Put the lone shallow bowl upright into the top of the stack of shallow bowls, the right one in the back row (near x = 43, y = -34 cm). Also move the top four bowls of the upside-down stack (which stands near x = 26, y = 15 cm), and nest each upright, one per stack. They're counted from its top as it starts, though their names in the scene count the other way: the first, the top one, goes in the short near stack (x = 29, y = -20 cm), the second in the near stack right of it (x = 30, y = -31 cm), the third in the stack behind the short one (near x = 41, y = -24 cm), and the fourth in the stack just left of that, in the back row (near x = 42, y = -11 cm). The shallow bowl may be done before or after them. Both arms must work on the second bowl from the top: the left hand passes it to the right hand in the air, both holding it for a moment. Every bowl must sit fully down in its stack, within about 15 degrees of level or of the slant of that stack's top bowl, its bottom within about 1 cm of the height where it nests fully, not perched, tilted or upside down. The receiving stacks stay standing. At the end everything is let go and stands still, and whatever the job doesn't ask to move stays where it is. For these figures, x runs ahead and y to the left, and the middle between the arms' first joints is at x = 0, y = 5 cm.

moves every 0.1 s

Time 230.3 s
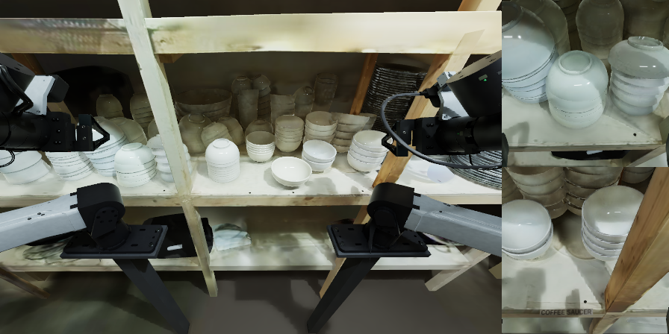C538 R594553342501555584600495502098 L416550343502554584600498499098

R487501508500500503460
R474502516500500505460
R477503514500500504463
R479505519501501500481
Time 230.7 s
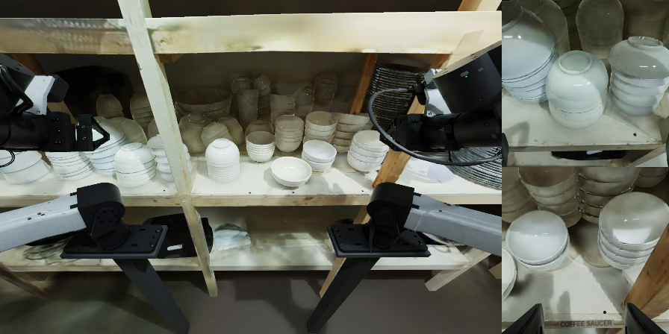C538 R587553346498552585600502501044 L416550343502554584600498499098

R477503526504502499491
R483503522503503497500
R486503521505505495500
R487500522508506496500
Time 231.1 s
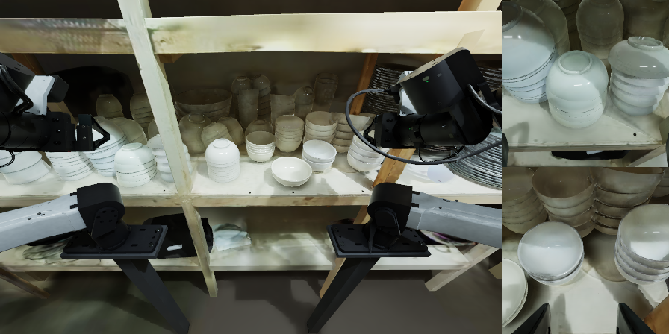C538 R580555353498549587600501502040 L416550343502554584600498499098

R487498524511509498500
R496498517508509498500
R497499513507508497500
R495498512507507498500
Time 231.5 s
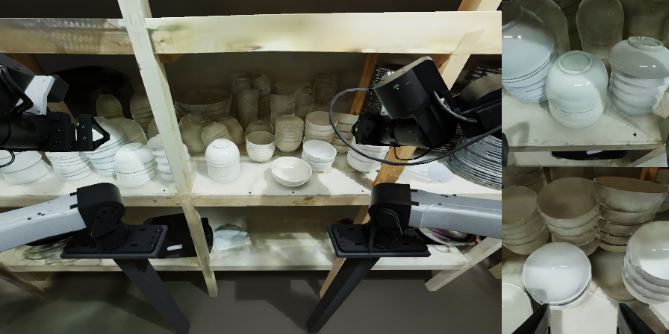C538 R576555358503542591600501496040 L416550343502554584600498499098

R493500511507506498500
R495499510507506498500
R497498509506506498500
R497498508506505498500
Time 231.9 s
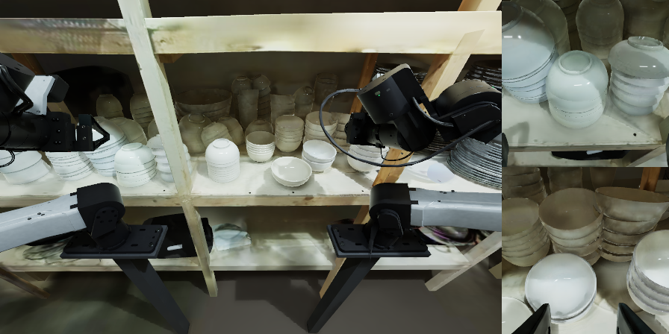C538 R573555361506537593600500493040 L416550343502554584600498499098

R496499507505505498500
R495500507505504498500
R497499506504504499500
R500499504503503499500
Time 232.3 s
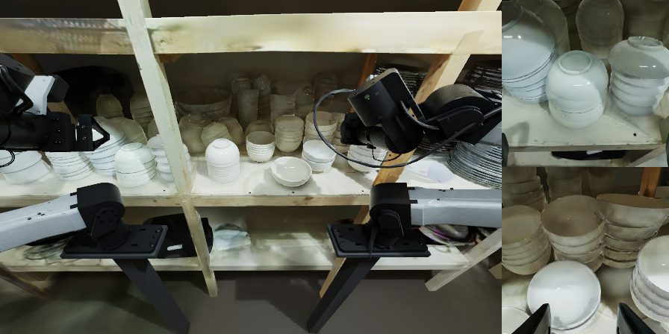C538 R571555363509534594600501491040 L416550343502554584600498499098

R501499502502502498500
R501500502501502498500
R501500501501502498500
R501500501
hold
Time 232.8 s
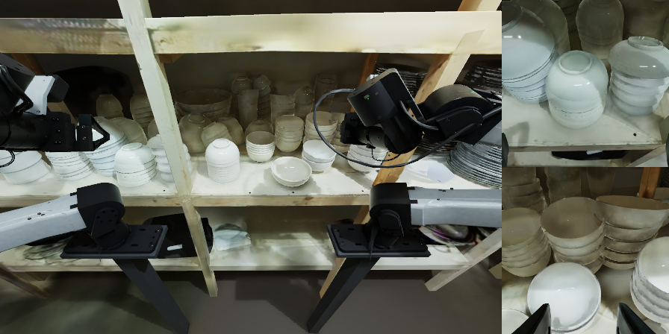C538 R572555363509533594600501490040 L416550343502554584600498499098

hold
hold
hold
hold
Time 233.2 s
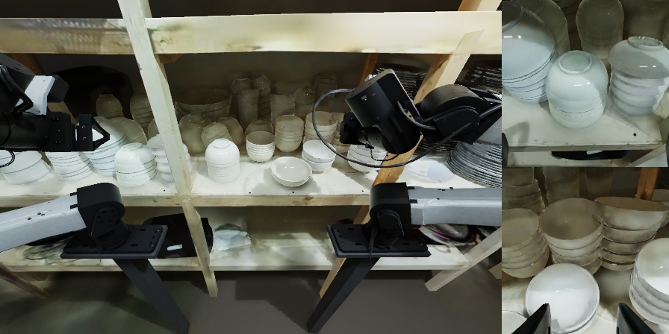C538 R572555363510532594599500489040 L416550343502554584600498499098

hold
hold
hold
R486505503499494497500
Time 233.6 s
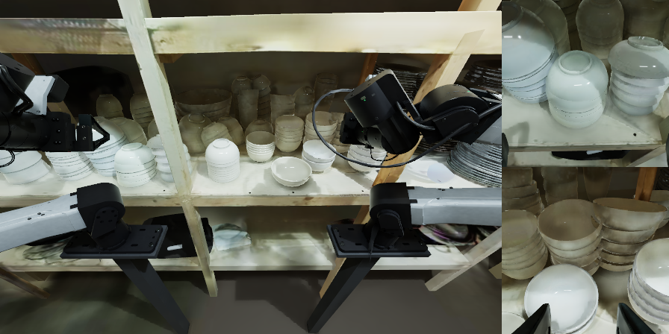C538 R571555363511532594599500489040 L416550343502554584600498499098

R471510505498488494500
R469511505498487493500
R467517503496484489500
R465520502495482488500
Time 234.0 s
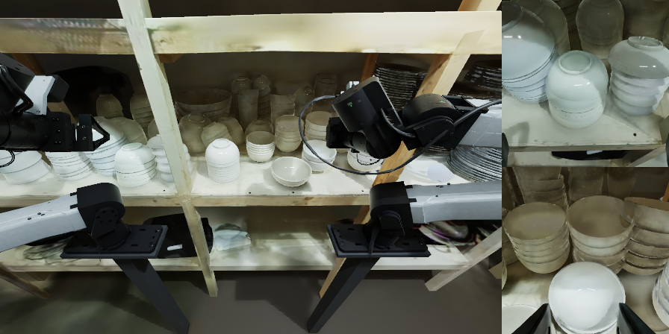C538 R562558365502532595600495500040 L416550343502554584600498499098

R472517500496485489500
R470519499495484488500
R466519499496483489500
R473516499496486490500
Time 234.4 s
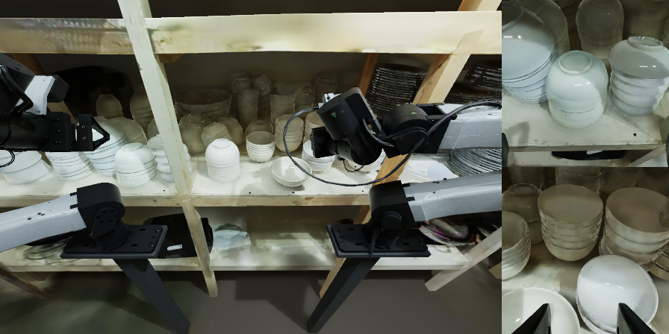C538 R553564365492535593598484514040 L416550343502554584600498499098

R472519497496484489500
R467518497497483490500
R473516497497485491500
R475517496496485490500
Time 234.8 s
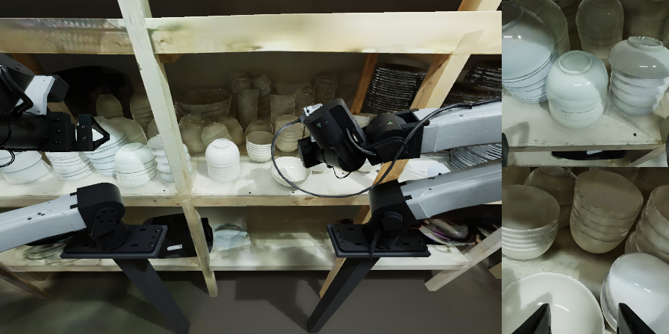C538 R545570365484539591593475527040 L416550343502554584600498499098

R475513496497485492500
R473514496497485492500
R480511496498488493500
R484511496498490494500
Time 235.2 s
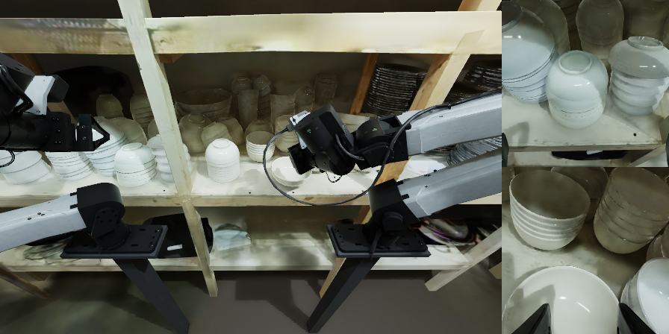C538 R539574364478542588588469537040 L416550343502554584600498499098

R487509496498491495500
R488509497498492495500
R489507497498493496500
R489506497498493497500
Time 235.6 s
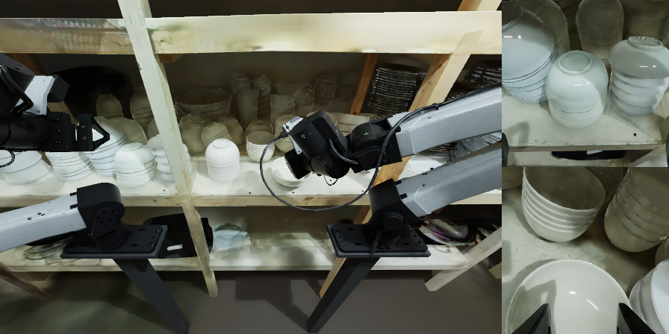C538 R537578364477545586584464541040 L416550343502554584600498499098

R489506497498493498500
R489506497498494498500
R490505497498494498500
R491501498499495500500
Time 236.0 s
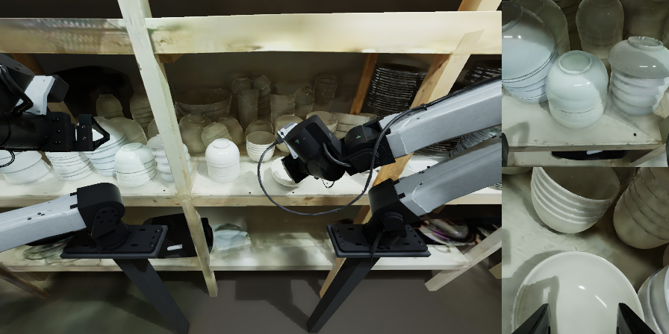C538 R536581363477548585580460544040 L416550343502554584600498499098

R492498498499496501500
R494498499500496501500
R494498499500496501500
R494498499500497501500
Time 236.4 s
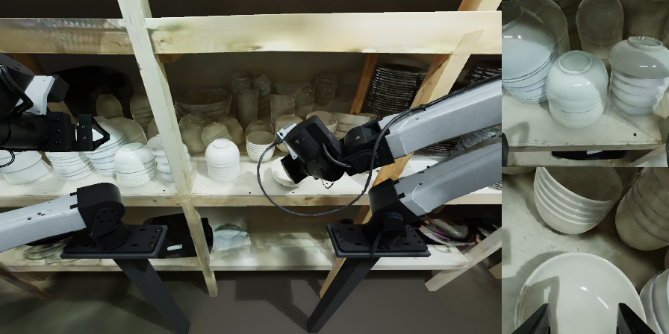C538 R536581363476548585580460545040 L416550343502554584600498499098

R494498499499497502500
R494497499499497502500
R494496499499497502500
R495496499500497502500
R495496499500497502500
R495496499500497502500
R495496499500497502500
